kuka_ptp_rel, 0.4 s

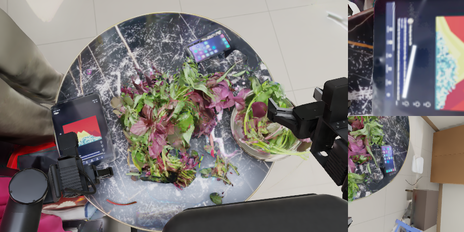R joints 23 -9 -11 -161 -20 81 -1, 366 -238 290, 82 10 -56, 13 -99 1, 107. L joints 16 35 -2 -101 98 67 63, 232 312 2, 1 0 -100, 22 -97 0, 107. Camera 165 58 909, 27 -3 -96, -10 -100 0

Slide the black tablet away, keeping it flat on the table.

L: PTP_REL {A1 -0.65, A2 -0.13, A3 -0.88, A4 1.25, A5 -2.11, A6 -0.29, A7 -2.03}
